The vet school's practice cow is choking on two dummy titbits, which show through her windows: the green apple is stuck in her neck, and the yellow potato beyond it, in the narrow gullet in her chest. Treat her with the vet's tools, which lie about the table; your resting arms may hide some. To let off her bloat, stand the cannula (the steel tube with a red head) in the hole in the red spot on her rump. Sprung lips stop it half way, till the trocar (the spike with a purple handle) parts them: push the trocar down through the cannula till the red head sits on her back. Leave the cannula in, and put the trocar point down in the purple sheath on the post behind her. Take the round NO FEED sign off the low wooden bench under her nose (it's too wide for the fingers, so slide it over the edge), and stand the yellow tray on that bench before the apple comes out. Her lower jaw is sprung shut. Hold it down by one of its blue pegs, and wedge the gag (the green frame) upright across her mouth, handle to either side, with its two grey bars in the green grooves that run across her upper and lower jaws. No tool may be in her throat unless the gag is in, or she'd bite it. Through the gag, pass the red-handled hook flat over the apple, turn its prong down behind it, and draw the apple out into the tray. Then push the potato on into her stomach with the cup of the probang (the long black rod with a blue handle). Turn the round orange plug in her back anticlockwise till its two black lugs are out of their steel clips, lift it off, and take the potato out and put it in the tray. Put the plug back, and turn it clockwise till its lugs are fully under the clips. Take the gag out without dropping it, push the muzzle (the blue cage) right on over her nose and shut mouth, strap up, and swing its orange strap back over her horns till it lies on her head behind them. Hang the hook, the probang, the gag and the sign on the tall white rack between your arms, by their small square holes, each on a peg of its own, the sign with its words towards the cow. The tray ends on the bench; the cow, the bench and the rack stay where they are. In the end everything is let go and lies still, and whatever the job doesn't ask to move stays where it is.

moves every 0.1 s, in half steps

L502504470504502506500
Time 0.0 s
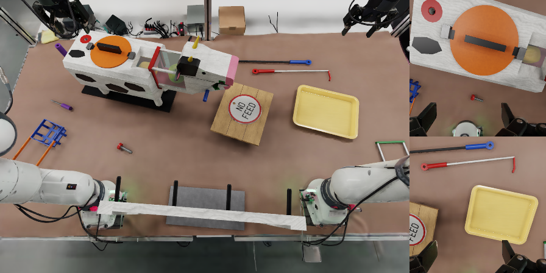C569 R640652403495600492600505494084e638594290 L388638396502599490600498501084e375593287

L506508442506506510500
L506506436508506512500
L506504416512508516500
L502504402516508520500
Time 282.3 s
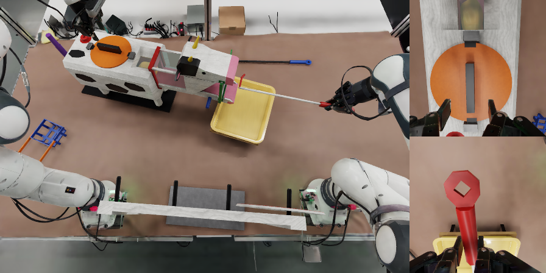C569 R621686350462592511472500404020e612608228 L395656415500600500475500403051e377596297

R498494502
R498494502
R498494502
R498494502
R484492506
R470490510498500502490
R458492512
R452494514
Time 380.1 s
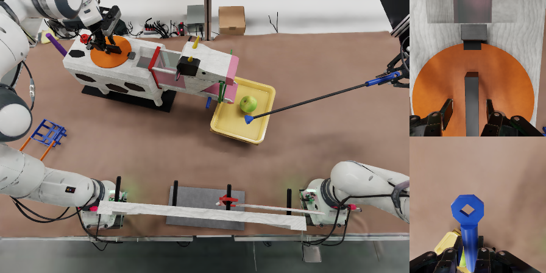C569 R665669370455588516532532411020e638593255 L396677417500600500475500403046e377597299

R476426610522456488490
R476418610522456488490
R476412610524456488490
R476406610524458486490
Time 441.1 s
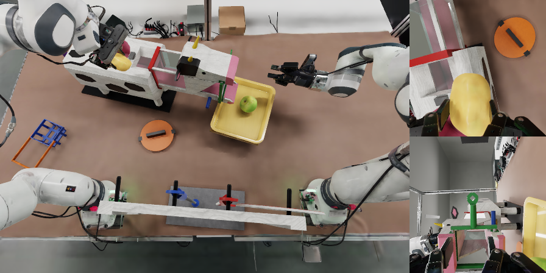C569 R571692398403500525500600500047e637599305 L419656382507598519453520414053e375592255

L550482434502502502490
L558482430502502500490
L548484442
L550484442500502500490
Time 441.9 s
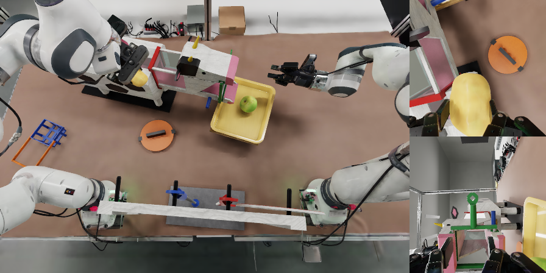C569 R571692398403500525500600500047e637599305 L438656364506598520446520418053e373595246

L560488448502502500490
L568488444502502500490
L558488452
L562490454502502498490
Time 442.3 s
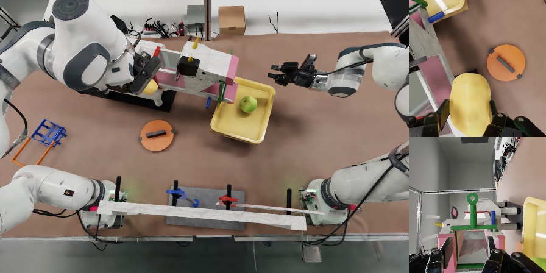C569 R571692398403500525500600500047e637599305 L447657357505598520443520420053e373595245

L566492458502504498490
L576494456502504498490
L566492466
L574498470502502498490
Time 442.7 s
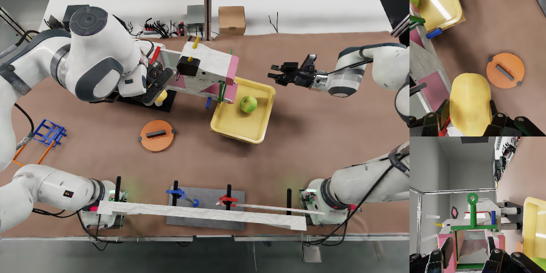C569 R571692398403500525500600500047e637599305 L455658350505598521440519422053e373595244

L580502476502504498490
L592506476500506498490
L582504484
L588506488498504498490
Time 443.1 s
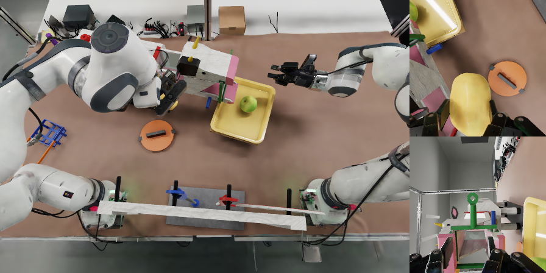C569 R571692398403500525500600500047e637599305 L465662344505597522437520425053e375595245

L592504492500506498490
L602508492500506500490
L588502496
L590506502502504502490
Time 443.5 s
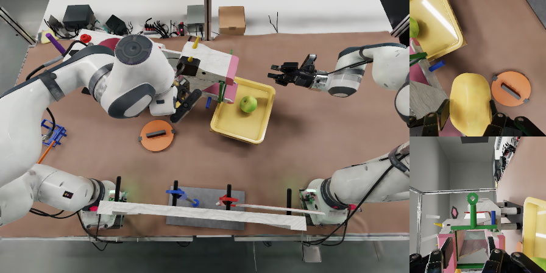C569 R571692398403500525500600500047e637599305 L475665340506598521434520427052e378594249

L594508506504506502490
L602514508504508500490
L588508508
L590512510502506500490
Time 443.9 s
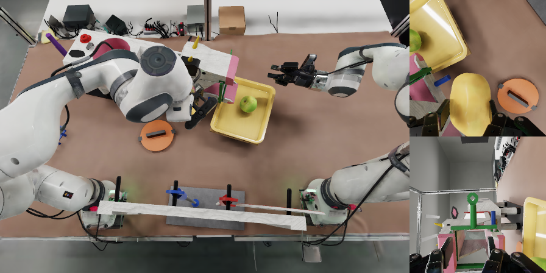C569 R571692398403500525500600500047e637599305 L486670338506597522431520430052e382593257

L594514514502506500490
L604518514502506500490
L592514514
L596518514500504500490
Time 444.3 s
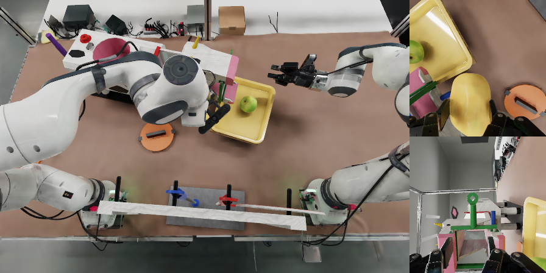C569 R571692398403500525500600500047e637599305 L497676337505597522427519434052e387592267

L600522516502506500490
L608526514502506500490
L596520512
L598524512500504498490
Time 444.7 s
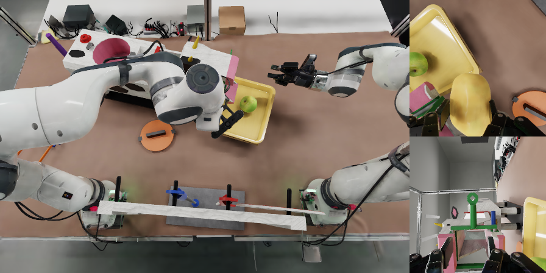C569 R571692398403500525500600500047e637599305 L507681336505597523424518438052e392594279

L600528516502504498490
L606532516502504498490
L592526514
L592532516500502498490
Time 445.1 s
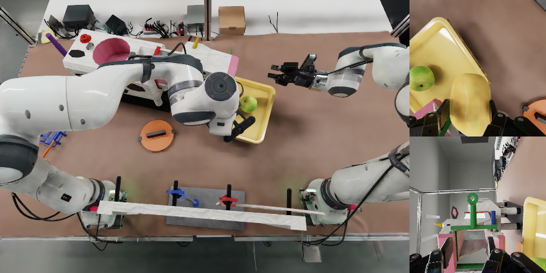C569 R571692398403500525500600500047e637599305 L517686335506597523422519441052e398598289

L592538520502504500490
L596544520504504502490
L584536520
L584544520504500502490
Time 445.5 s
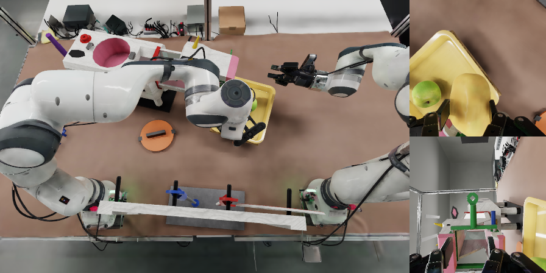C569 R571692398403500525500600500047e637599305 L528693333507597522418518445052e407604298

L584548524504500502490
L588556526506502504490
L576546526506500504490
L578554528506500504490
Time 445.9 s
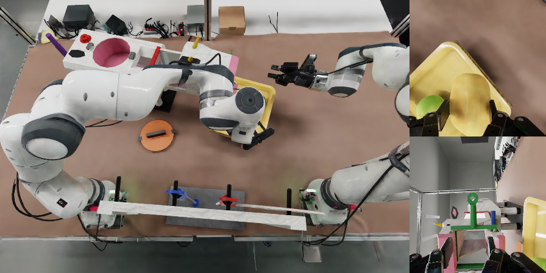C569 R571692398403500525500600500047e637599305 L538701332507597522416518449052e415611303

L578558532506500502490
L580564534508500502490
L574574544506498502490
L568582554506498502490
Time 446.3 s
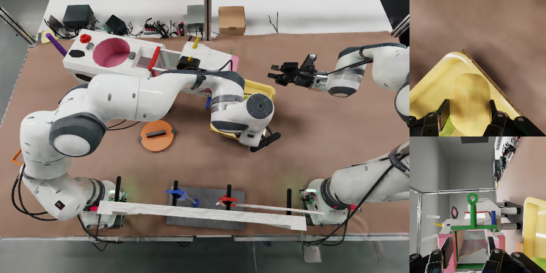C569 R571692398403500525500600500047e637599305 L546710333508597521414517452052e423620307

L554568556506496502490
L544564562508496502490
L536556564508496502490
L532550562510498502490
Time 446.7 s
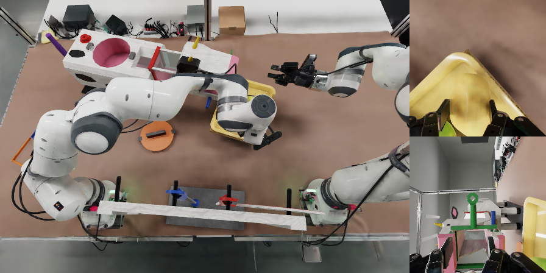C569 R571692398403500525500600500047e637599305 L550719338506598521414516451052e428627310

L528536554510498500490
L526534546510498500490
L524532540510498500490
L522530538510500500490
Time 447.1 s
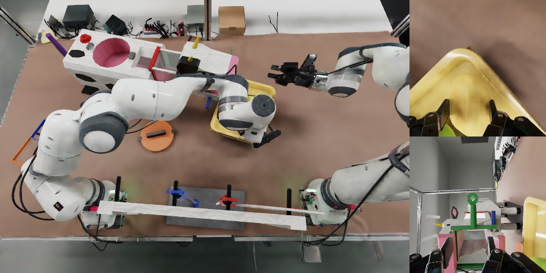C569 R571692398403500525500600500047e637599305 L551724340506598521414516451052e430631311

L522530538510500500490
L520524536510498500490
L520524534510498500490
L518524532510498500490
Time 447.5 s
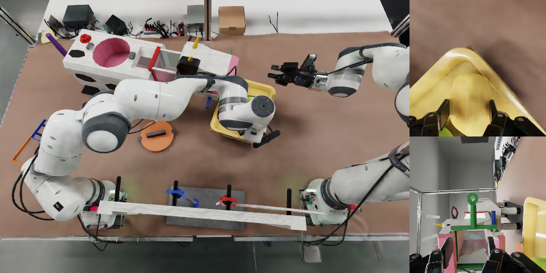C569 R571692398403500525500600500047e637599305 L551726341506598520414516451052e430632311

L518526530510498500490
L518528530510498500490
L518526530510498500490
L516526528508498500490
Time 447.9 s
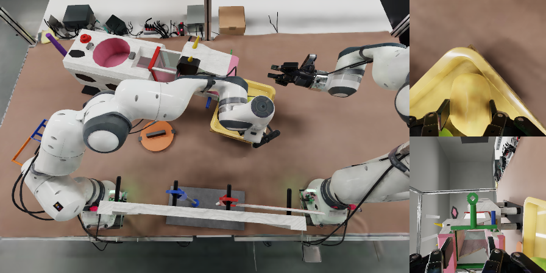C569 R571692398403500525500600500047e637599305 L551727342507598521414516451052e431633312

L516524526508498500490
L516524526508498500490e522524492
L514524526508498500490
L514522524508498502490
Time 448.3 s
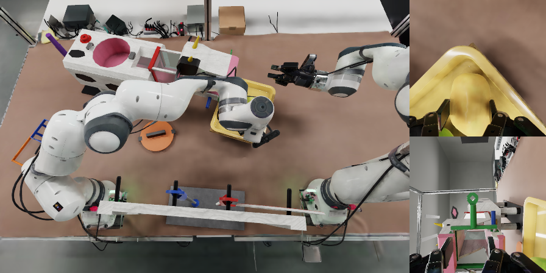C569 R571692398403500525500600500047e637599305 L552728343507597522414517451052e431633311

L514518520506498502490
L514512518506498502490
L514512518
L514512518
L512512518
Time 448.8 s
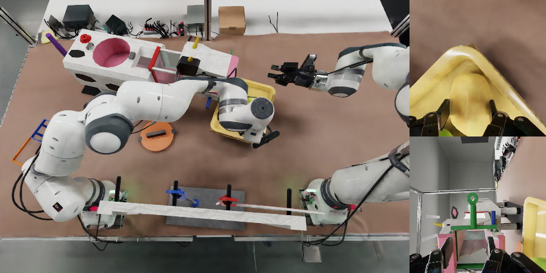C569 R571692398403500525500600500047e637599305 L552729343507597523414517452052e431633311

L512512518
L512510518
L512508516
L510506516
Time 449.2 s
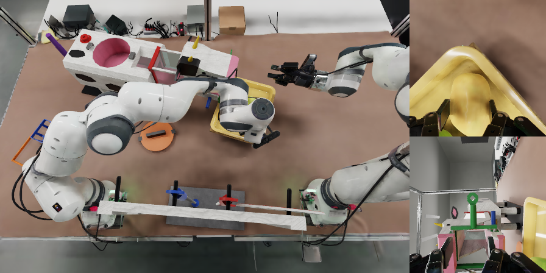C569 R571692398403500525500600500047e637599305 L552730343507597523414517452052e432634311

L510504516
L510504516
L508504516
L508504516
L508504516
L508504516
L508504516
L508504516
L506502512
